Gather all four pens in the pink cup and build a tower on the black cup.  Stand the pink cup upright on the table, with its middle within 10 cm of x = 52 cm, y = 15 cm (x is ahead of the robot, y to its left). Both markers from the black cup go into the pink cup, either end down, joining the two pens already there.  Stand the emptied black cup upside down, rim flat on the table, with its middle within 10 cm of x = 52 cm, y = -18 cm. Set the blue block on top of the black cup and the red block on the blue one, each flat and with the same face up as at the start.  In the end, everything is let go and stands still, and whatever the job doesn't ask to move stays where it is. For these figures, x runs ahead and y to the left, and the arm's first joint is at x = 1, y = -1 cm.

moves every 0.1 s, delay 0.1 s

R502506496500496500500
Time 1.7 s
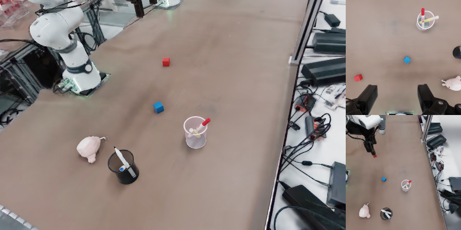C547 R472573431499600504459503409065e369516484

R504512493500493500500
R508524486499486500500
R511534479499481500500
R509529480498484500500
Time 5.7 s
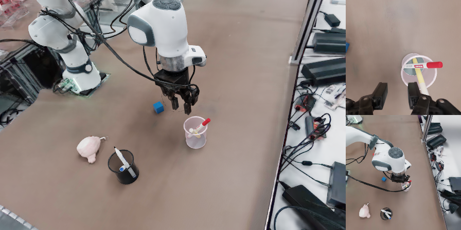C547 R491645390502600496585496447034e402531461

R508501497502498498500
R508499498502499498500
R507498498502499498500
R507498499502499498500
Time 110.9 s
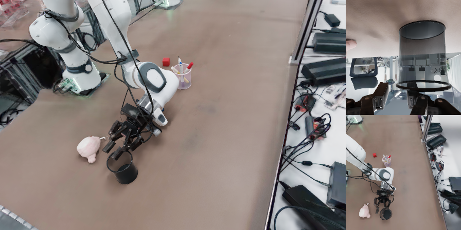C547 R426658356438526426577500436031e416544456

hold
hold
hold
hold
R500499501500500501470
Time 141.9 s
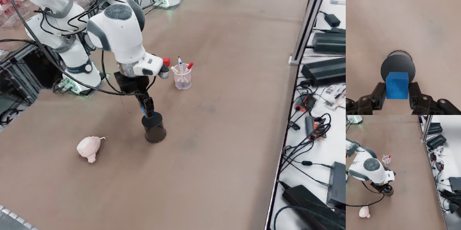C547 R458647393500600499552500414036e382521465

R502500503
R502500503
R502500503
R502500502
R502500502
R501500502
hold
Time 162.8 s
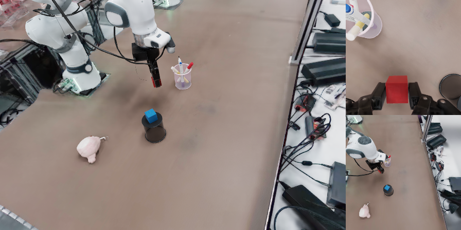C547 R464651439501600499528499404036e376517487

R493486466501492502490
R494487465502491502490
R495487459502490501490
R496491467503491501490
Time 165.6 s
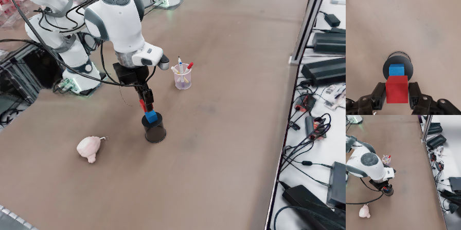C547 R460639393500600498550499413036e380520469

R498497501502497501490
R498497501502497501490
R498496501502497500490
R498496501502497500490
R498496501502497500490
R498496502502497500490
R498496502502496500490
R499496502502497500490
R499497503502497500490
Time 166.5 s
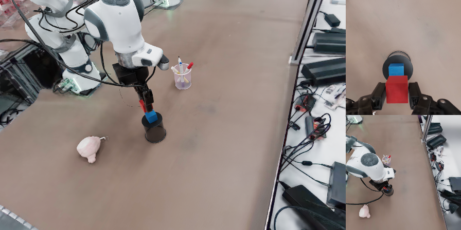C547 R460639393500600499551499414036e380520469

R499497503502498500490
R499497503
R499497503
R499497503
R499497503
R499497502
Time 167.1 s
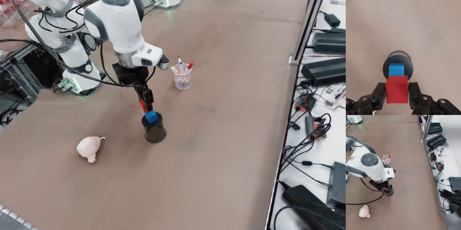C547 R460639393500600499552499414036e380520469

R500497502
R501498502
R501499503
R501499503
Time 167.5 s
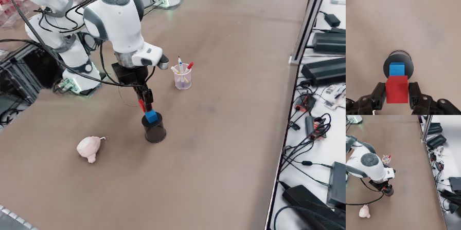C547 R459638393499600499553500415036e380520468

R501499503
R504506507
R506512509501502499490
R507513510
R507517510
R508518509
R508518507
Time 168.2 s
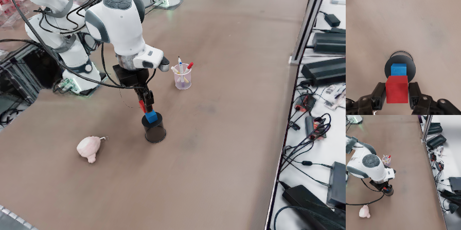C547 R459641394499600501553501415036e381520467

R507517506
R506512505499503499490
R506511505499503499490
R506511504498503499490
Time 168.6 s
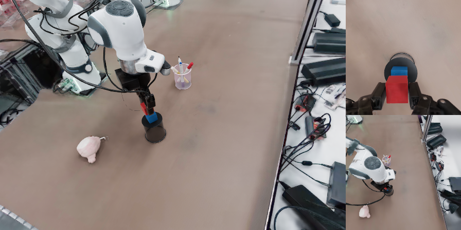C547 R460645395499600502553502415036e382521466

R506511504498503499490
R505512504498502499490
R505510504498502499490
R504508503498502499490
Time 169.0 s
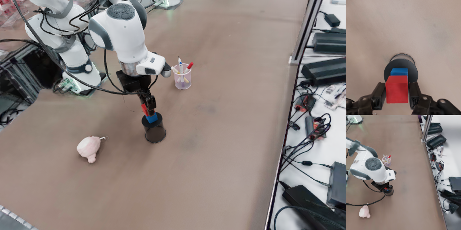C547 R460647395499600502553503415036e382521465

R504506503497502499490
R504505503497502499490
R504504503497502499490
R504504503498502500490
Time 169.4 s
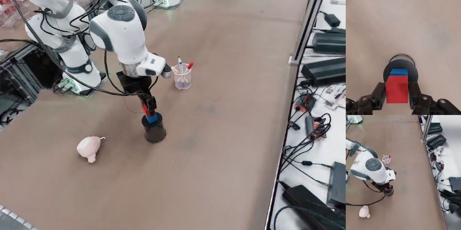C547 R460647395499600502553502415036e382522464

R504504503498502500490
R503503503
R502503501
R501503501
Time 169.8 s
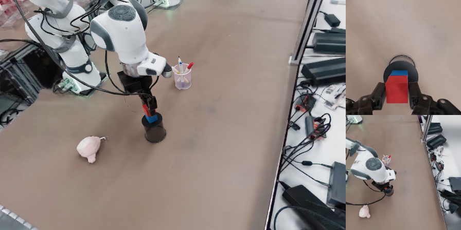C547 R461648396500600502552502415036e382522464

R501503501
R501503501
R501503501
R501503501
R501503500
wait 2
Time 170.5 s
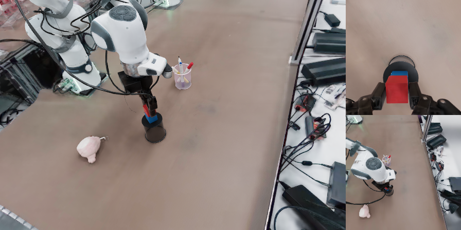C547 R461648396500600501551501414036e383522464

hold
hold
R500500500499500500520
R500500500499500500520
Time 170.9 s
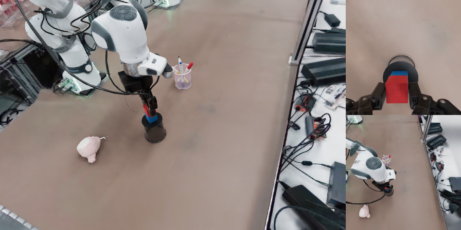C547 R461648396499600501551501414036e383522464

R500500500499500500520
R500500500500500500514
hold
hold
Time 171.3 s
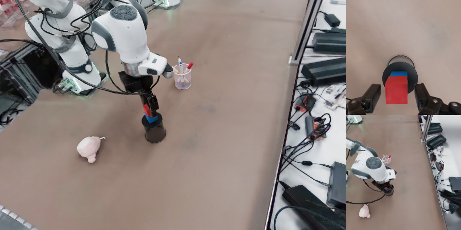C547 R461649396500600500551500414056e383522465

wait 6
R499491500
R499484500
R499466500
R498450502
R497437503
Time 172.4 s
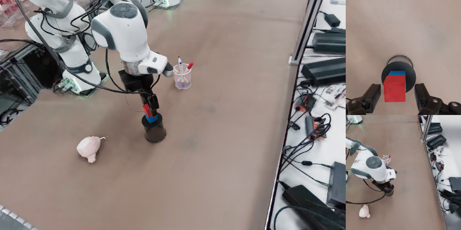C547 R462646395499600500551500414055e382521465

R497431506
R498441508
R498453510
R498472510503499498500
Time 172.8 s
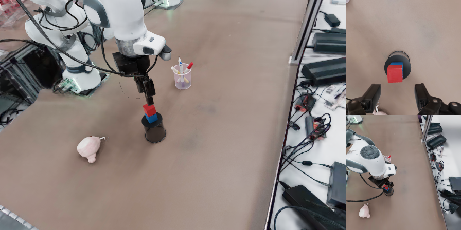C547 R461629393498600498550499413055e380519471

R499485510503498498500
R499493509504498498500
R499495509504498498500
R499495509504498498500
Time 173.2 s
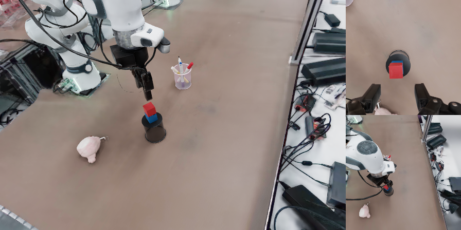C547 R461625394498600497550499413055e378519473

R499495509503498498500
R499495508503498498500
R499495508503498498500
R499495508503498498500
R499495508503498498500
R499495508503498498500
R498495507503498498500
R497495505
R497496503
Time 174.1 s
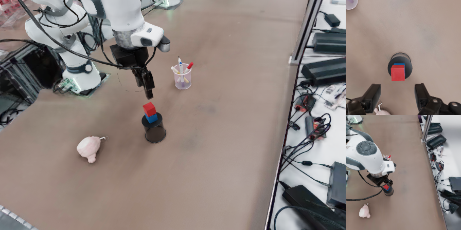C547 R462624395500600500551500414055e378518473

R497497502
R497498502
R497499502
R498499501
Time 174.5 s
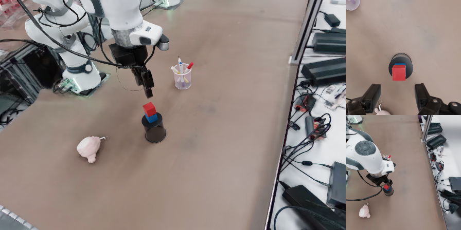C547 R462623395500600500551500414055e378518474

hold
hold
hold
hold
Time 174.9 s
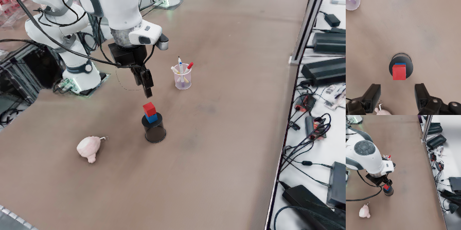C547 R461623395500600500551500414055e378518474

hold
hold
hold
hold
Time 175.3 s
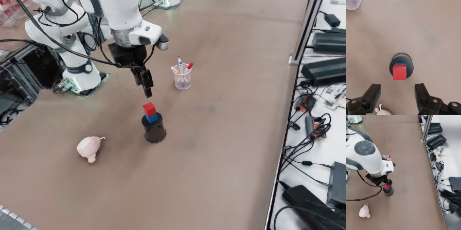C547 R461623396500600501551500414055e378518474

hold
hold
hold
hold
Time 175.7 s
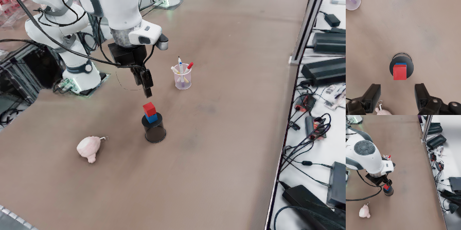C547 R461623396500600500551500414055e378518474

hold
hold
hold
hold
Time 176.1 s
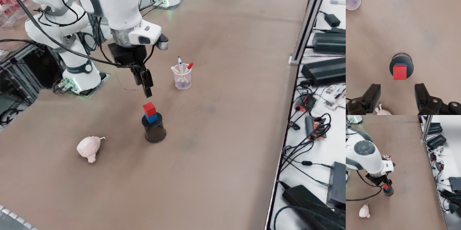C547 R461623396500600500551500414055e378518474

done
